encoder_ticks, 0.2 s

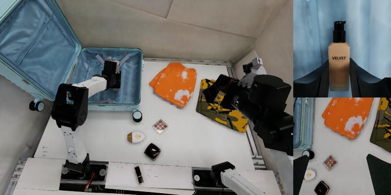R joints 17 53 80 -53 5 23, 249 -229 361, 88 18 -45, 4 -95 -31, 95. L joints -11 116 78 -8 -6 -7, 499 229 51, 68 -2 -73, -3 -100 0, 28. Camera -91 23 840, 54 1 -84, 5 -100 2
2243,2656,2954,1448,2104,2312,95,1922,3372,2930,1952,1980,1973,28

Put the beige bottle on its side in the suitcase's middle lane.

2243,2656,2954,1448,2104,2312,95,1922,3380,2919,1968,1968,1961,12
